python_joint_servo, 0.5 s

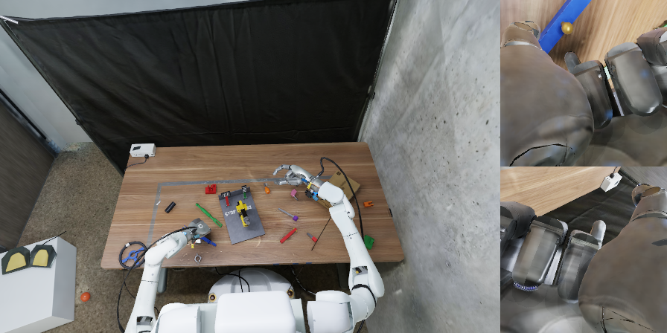R joints -41 -43 -7 -106 17 -21 36, 591 -128 285, -8 89 -44, -97 3 23, 43, tips -45 -139 233, -42 -191 235, -13 -144 130, 6 -146 130, 25 -150 123. L joints 69 34 -7 -117 65 -44 -43, 423 237 33, 11 19 -98, 85 -53 -1, 37, tips -38 140 236, -38 184 236, -12 143 138, 9 144 134, 28 149 125. Camera -86 2 1391, 56 -1 -83, -4 -100 -2
right.servo_j([-0.711, -0.748, -0.124, -1.842, 0.302, -0.359, 0.624])
right.gripper.move(0.043)
right.move_thumb(-0.045, -0.139, 0.233)
right.move_index(-0.042, -0.191, 0.235)
right.move_middle(-0.013, -0.144, 0.130)
right.move_ring(0.006, -0.146, 0.130)
right.move_little(0.025, -0.150, 0.123)
left.servo_j([1.197, 0.601, -0.128, -2.040, 1.131, -0.775, -0.751])
left.gripper.move(0.037)
left.move_thumb(-0.038, 0.140, 0.236)
left.move_index(-0.038, 0.184, 0.236)
left.move_middle(-0.012, 0.143, 0.138)
left.move_ring(0.009, 0.144, 0.134)
left.move_little(0.028, 0.149, 0.125)

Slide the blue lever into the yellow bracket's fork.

right.gripper.move(0.046)
right.move_thumb(-0.044, -0.139, 0.233)
left.servo_j([1.190, 0.594, -0.107, -1.995, 1.180, -0.782, -0.695])
left.gripper.move(0.035)
